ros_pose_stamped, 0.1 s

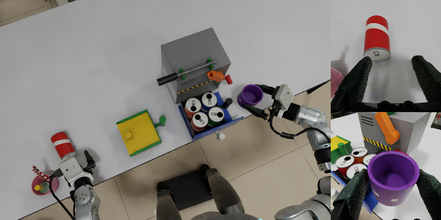R 333 -253 166, 73 61 -31, 64 -77 0, 64. L 346 331 58, 80 20 -56, 19 -98 -8, 57. Camera 175 81 869, 28 -10 -96, -33 -94 0
right_pose: {position: {x: 0.3326, y: -0.2532, z: 0.1656}, orientation: {x: -0.761, y: -0.272, z: -0.554, w: 0.200}}
right_gripper: {position: 0.0637}
left_pose: {position: {x: 0.3463, y: 0.3312, z: 0.0585}, orientation: {x: -0.882, y: -0.068, z: -0.460, w: 0.080}}
left_gripper: {position: 0.0575}

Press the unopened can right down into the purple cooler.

right_pose: {position: {x: 0.3326, y: -0.2531, z: 0.1653}, orientation: {x: -0.761, y: -0.272, z: -0.555, w: 0.200}}
right_gripper: {position: 0.0228}
left_pose: {position: {x: 0.3462, y: 0.3478, z: 0.0596}, orientation: {x: -0.880, y: -0.080, z: -0.458, w: 0.096}}
left_gripper: {position: 0.0566}
